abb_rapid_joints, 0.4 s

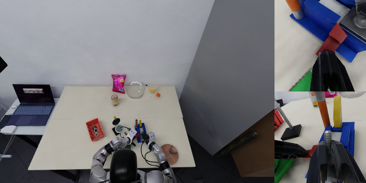R joints -8 -35 12 -11 46 16 11, 335 -109 69, 81 54 -21, 49 -83 -26, 10. L joints -51 22 -42 -1 -66 59 29, 327 -40 31, 52 -48 -70, -67 -74 1, 0. Camera -107 -39 1089, 65 -2 -76, -2 -100 2
T_ROB_R: MoveAbsJ [-8.4,-35.1,12.1,-11.4,45.8,16.2,11.1], vmax, fine, tool0;
T_ROB_R: g_MoveTo 10.5;
T_ROB_L: MoveAbsJ [-51.3,21.8,-41.7,-1.4,-66.4,58.8,28.6], vmax, fine, tool0;
T_ROB_L: g_MoveTo 0.0;

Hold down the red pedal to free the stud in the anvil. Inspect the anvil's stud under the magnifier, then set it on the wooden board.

T_ROB_R: MoveAbsJ [-7.9,-35.2,12.1,-11.8,45.9,16.1,11.0], vmax, fine, tool0;
T_ROB_R: g_MoveTo 0.0;
